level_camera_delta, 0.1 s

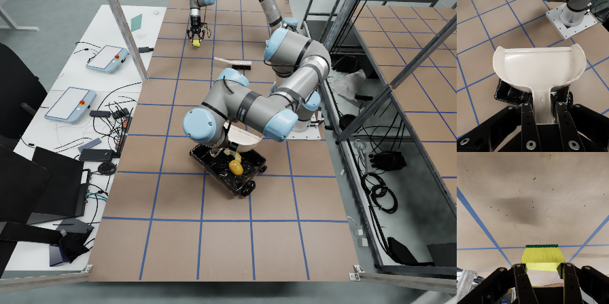R -214 933 1462, 1 73 -68, 100 -2 -1, 49. L 4 647 394, 19 91 37, 89 0 -45, 30. Camera 999, 3 87 48, 100 -3 0

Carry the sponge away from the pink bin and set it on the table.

R574499608498515501460 L500500500500500500470
